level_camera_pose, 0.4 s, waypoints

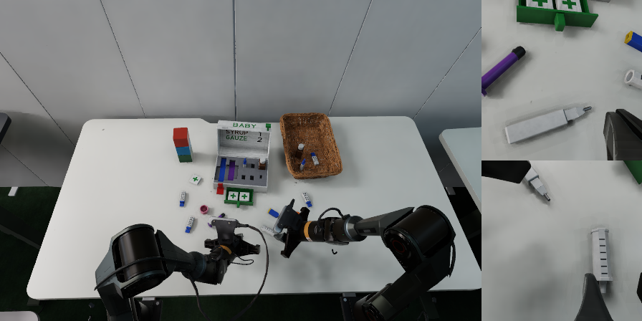R 135 907 327, -51 81 28, 49 0 87, 36. L 5 897 303, 33 73 60, 94 -26 -21, 0. Camera 963, 1 84 55, 100 -1 0
R534727332449581528549500587036 L501724326533573560594474479000

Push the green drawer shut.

L499726341514568572599493488000
